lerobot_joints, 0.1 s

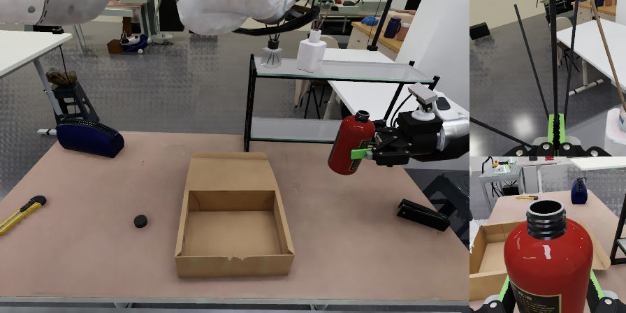R joints 38 -24 -49 -147 64 107 -125, 422 -262 220, 9 97 -23, 100 -9 -1, 70. L joints -45 16 8 -84 66 163 -60, 663 -104 439, 90 -33 -29, -38 -91 -14, 2. Camera -54 20 554, 78 -3 -62, 0 -100 4
{"right_j1.pos": 38.2, "right_j2.pos": -23.6, "right_j3.pos": -49.3, "right_j4.pos": -146.8, "right_j5.pos": 63.5, "right_j6.pos": 107.3, "right_j7.pos": -125.3, "right_grip.pos": 80, "left_j1.pos": -45.1, "left_j2.pos": 16.4, "left_j3.pos": 8.4, "left_j4.pos": -84.2, "left_j5.pos": 65.6, "left_j6.pos": 163.3, "left_j7.pos": -60.0, "left_grip.pos": 3}

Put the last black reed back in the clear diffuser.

{"right_j1.pos": 38.2, "right_j2.pos": -23.6, "right_j3.pos": -49.3, "right_j4.pos": -146.8, "right_j5.pos": 63.5, "right_j6.pos": 107.3, "right_j7.pos": -125.3, "right_grip.pos": 34, "left_j1.pos": -45.8, "left_j2.pos": 16.4, "left_j3.pos": 9.1, "left_j4.pos": -84.4, "left_j5.pos": 67.9, "left_j6.pos": 163.5, "left_j7.pos": -62.2, "left_grip.pos": 1}
